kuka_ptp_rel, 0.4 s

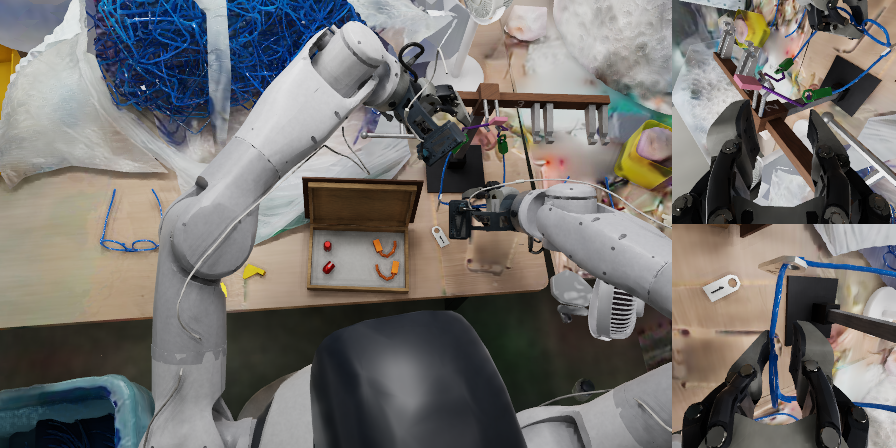R joints -119 57 97 -113 -27 -18 -4, 459 -207 129, 42 43 -80, 88 4 48, 17. L joints -22 -89 25 -42 77 -36 56, 523 -137 322, -3 -77 -64, -32 61 -72, 44. Camera 45 54 1144, 34 0 -94, 2 -100 0

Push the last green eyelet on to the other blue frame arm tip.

R: PTP_REL {A1 -4.10, A2 -1.85, A3 -0.12, A4 -1.52, A5 -5.95, A6 12.91, A7 0.67}
R: GRIP(0.0)
L: GRIP(45.0)
